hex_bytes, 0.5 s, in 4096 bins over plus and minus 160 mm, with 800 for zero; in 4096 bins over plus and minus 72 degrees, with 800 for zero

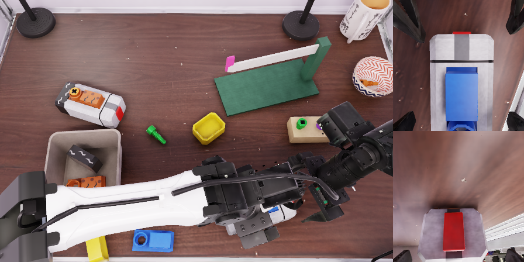R 214 660 155, -49 84 -22, 37 -3 -93, 94. L 120 643 131, 36 93 11, 30 0 -95, 94. Camera 723, 0 90 43, 100 0 0

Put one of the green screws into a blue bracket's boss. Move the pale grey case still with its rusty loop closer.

9D838B491813B3D7740005233C44C57E375596A000
